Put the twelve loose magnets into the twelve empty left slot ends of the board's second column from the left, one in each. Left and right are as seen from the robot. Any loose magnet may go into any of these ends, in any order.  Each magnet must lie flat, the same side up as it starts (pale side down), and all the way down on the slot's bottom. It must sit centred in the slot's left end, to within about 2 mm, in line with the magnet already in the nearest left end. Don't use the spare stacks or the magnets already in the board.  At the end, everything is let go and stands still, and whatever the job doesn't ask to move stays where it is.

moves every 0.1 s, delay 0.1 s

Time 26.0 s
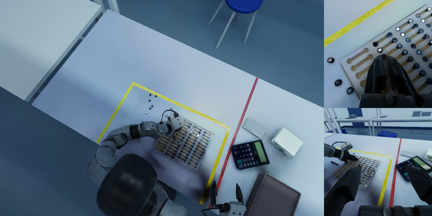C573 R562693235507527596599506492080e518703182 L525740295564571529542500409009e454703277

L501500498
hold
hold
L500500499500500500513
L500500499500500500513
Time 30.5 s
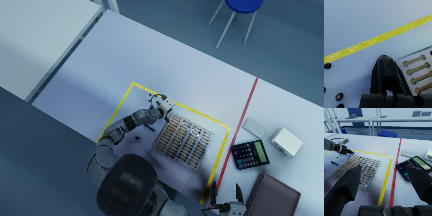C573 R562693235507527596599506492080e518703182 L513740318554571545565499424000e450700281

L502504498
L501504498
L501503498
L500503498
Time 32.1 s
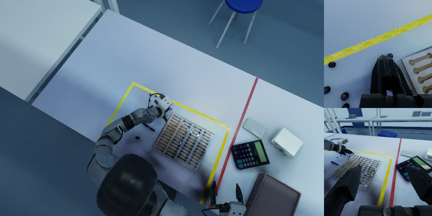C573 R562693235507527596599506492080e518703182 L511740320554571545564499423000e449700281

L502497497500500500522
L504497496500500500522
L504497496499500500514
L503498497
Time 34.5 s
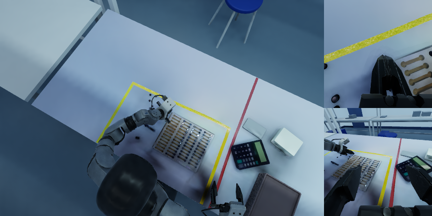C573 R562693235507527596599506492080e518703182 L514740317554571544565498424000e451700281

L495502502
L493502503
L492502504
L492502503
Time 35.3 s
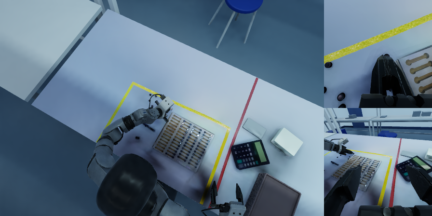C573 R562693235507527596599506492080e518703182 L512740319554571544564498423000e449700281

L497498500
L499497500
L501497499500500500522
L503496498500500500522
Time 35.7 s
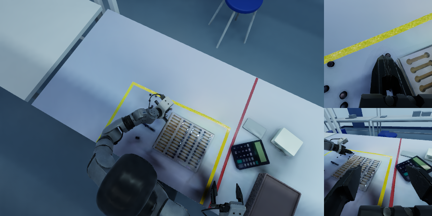C573 R562693235507527596599506492080e518703182 L511740319554572545564499423004e449700281

L504496499501500499514
L503497499
L502497500
L501498500
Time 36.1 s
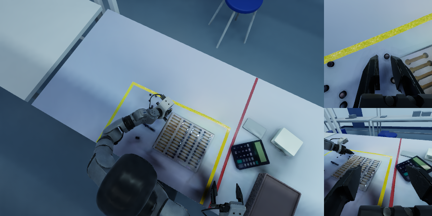C573 R562693235507527596599506492080e518703182 L512739318554571545565500424021e449700281

hold
hold
hold
hold
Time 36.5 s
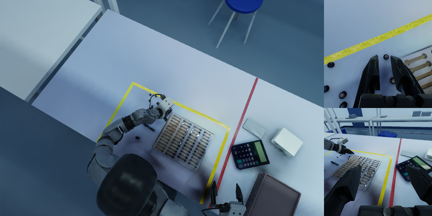C573 R562693235507527596599506492080e518703182 L512739318554571545564500423021e449700281

hold
L502501498499500500479
L505502497499500501479
L504503497500500501492
L501504499
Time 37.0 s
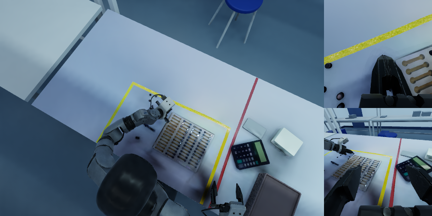C573 R562693235507527596599506492080e518703182 L513739318554571545564499423000e450700281

L500504500
L500505500
L499505500
L499505500
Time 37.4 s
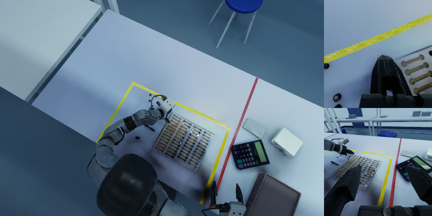C573 R562693235507527596599506492080e518703182 L514740317554571545565499424000e450700281

L499504500
L499503500
L498502500
L497502501
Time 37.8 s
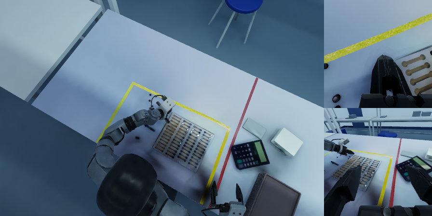C573 R562693235507527596599506492080e518703182 L514740318554571545564499424000e450700280

L496502502
L494502503
L493502503
L492502504
L493502503
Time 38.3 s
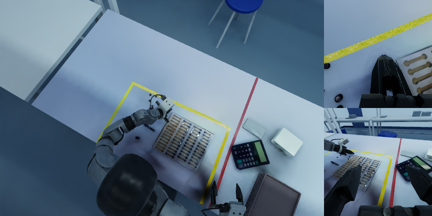C573 R562693235507527596599506492080e518703182 L513740318555571545564499423000e450700281

L493502503
L495501501
L496500501
L497498500
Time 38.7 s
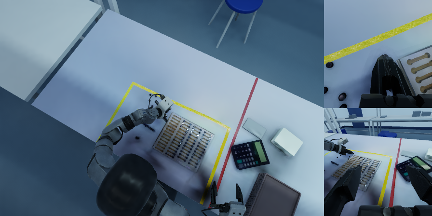C573 R562693235507527596599506492080e518703182 L512740319555571545564499423000e449700281

L498497500
L501496499499500500522
L504495498500500500522
L504496498500500499514
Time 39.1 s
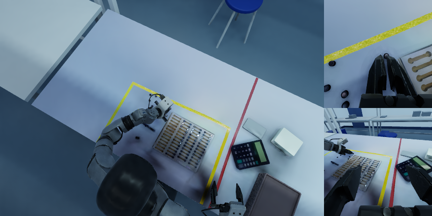C573 R562693235507527596599506492080e518703182 L511740319553572545564500423013e449700281

L504496499
L503496500
L502497500
L502497500
L502497500
L502497500
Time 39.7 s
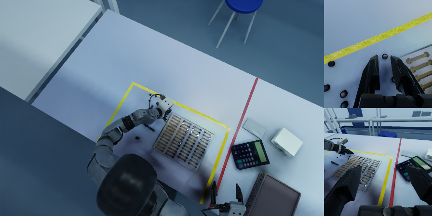C573 R562693235507527596599506492080e518703182 L511740318554571545564500423021e449700281

L501498500
hold
hold
hold
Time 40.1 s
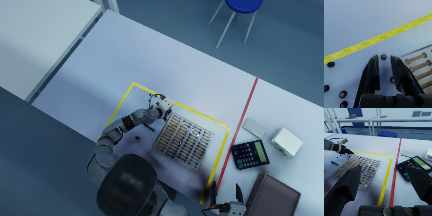C573 R562693235507527596599506492080e518703182 L512739318554571545564499423021e449700281

L501501500500500500479
L502501500500500500479
L501503500500500501492
L500505500
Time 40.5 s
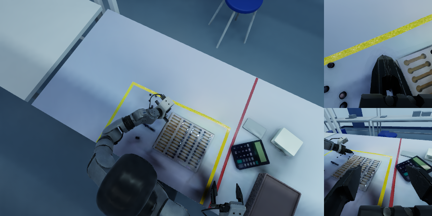C573 R562693235507527596599506492080e518703182 L512739318555571545564499423000e449700281

L499505500
L500505499
L500505499
L500505500
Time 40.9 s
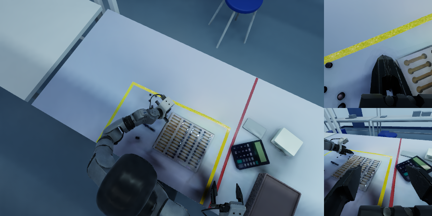C573 R562693235507527596599506492080e518703182 L513740318554571545564499423000e449700281

L499505500
L499504500
L498502501
L497503501
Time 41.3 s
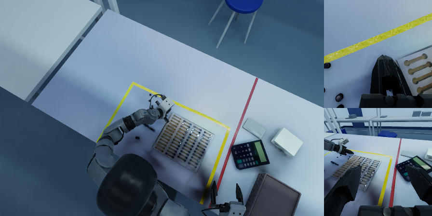C573 R562693235507527596599506492080e518703182 L513740318555571544564498423000e450700281

L495503502
L493502503
L492503504
L492503503
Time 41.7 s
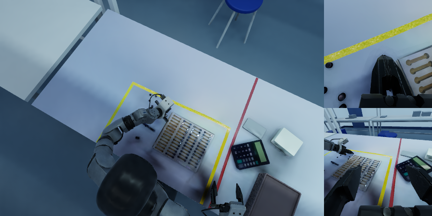C573 R562693235507527596599506492080e518703182 L512740319555571544564499423000e449700281

L493503503
L494503502
L496501501
L496500501
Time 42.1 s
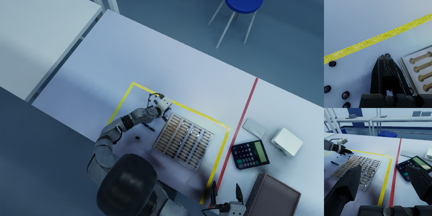C573 R562693235507527596599506492080e518703182 L511740319555571544564499423000e448699281

L497499500
L498499500
L500499498500499501522
L502499498500499501522
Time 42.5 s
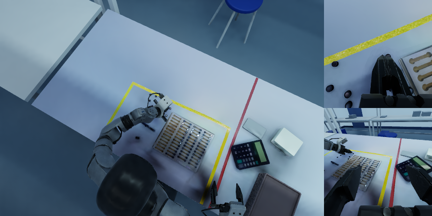C573 R562693235507527596599506492080e518703182 L510739320554571545564500423004e448699281

L503499497499500500515
L501501497
hold
hold
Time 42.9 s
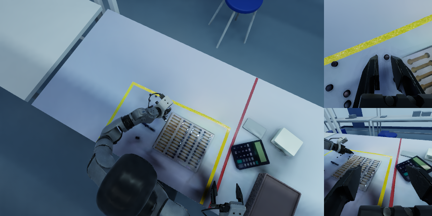C573 R562693235507527596599506492080e518703182 L511739319554571545564500424022e448699281

hold
L501498499500506500500
L503495499500511500500
L503499499501532501500
L502506497501551501500
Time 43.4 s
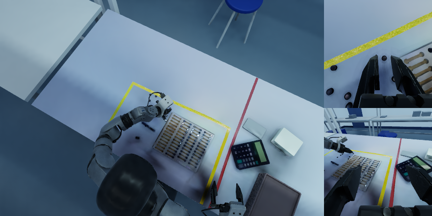C573 R562693235507527596599506492080e518703182 L512737319560570537555497417022e448697283

L496513499502539503500
L494516497501519503500
L494513499500504502500
L497508501
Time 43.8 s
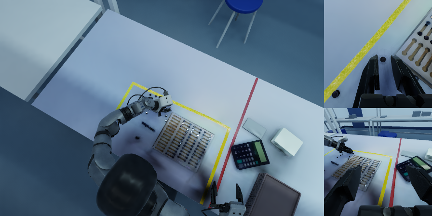C573 R562693235507527596599506492080e518703182 L512739319570570513520498402022e448691287

L496508501
L496507501
L497506501
L497504502
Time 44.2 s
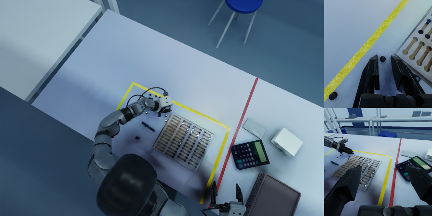C573 R562693235507527596599506492080e518703182 L512740319570570512519498402022e448692287

L497504502
L497504502
L497503502
L497502501
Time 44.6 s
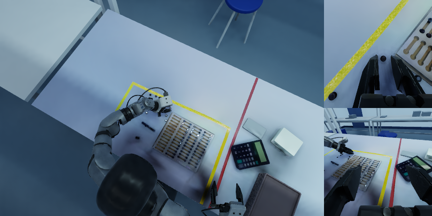C573 R562693235507527596599506492080e518703182 L511740319570570513519498402022e449692287

L498502500
hold
hold
hold
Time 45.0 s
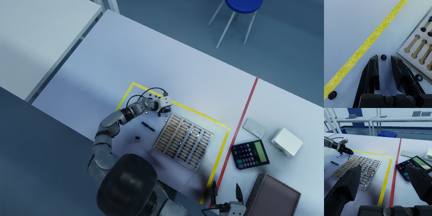C573 R562693235507527596599506492080e518703182 L511741319570571513519499402022e448692287

L499500501500500500485
L500500501500500500485
L500500500500500500493
hold
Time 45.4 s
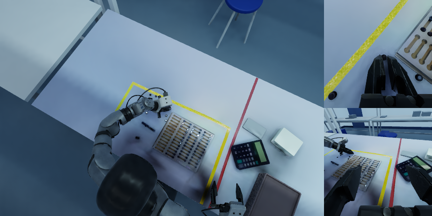C573 R562693235507527596599506492080e518703182 L511741319570570513519499402009e448692287

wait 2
L500496500
L500492500
L504486491500498500500
L510480483500495499500
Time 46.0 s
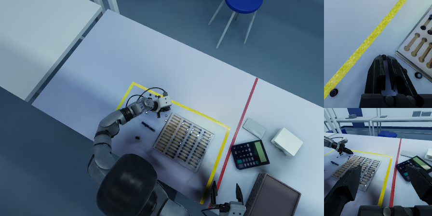C573 R562693235507527596599506492080e518703182 L510740319568572513520500402009e448692287

L519481465499492498500
L522488453498490499500
L524493448499490499500
L524494449500490498500
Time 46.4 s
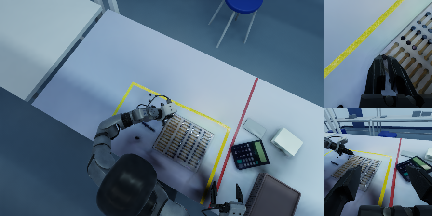C573 R562693235507527596599506492080e518703182 L516737307566572521530500404009e447695284

L517497461500491499500
L512499472500493499500
L507502484500496499500
L506504487
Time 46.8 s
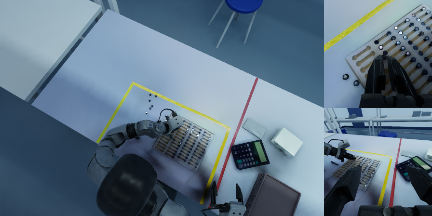C573 R562693235507527596599506492080e518703182 L522737294564572528539500408009e452703278

L504504492
L504505493
L503505496
L502505496
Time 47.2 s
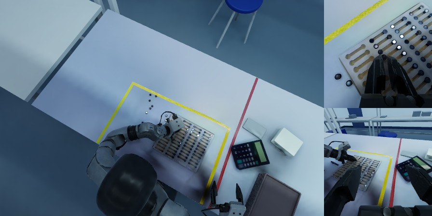C573 R562693235507527596599506492080e518703182 L523738292564571528540500408009e452704276

L502504496
L502503496
L502502496
L502501496
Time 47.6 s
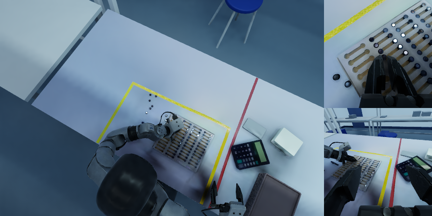C573 R562693235507527596599506492080e518703182 L523739292564571528540500408009e452704276

L502501496
L502501496
L501501497
L501501498
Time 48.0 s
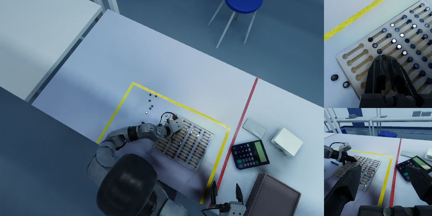C573 R562693235507527596599506492080e518703182 L523739291565571528540499408009e452704276

hold
hold
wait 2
L500499500500499500513
L500499500500499500513
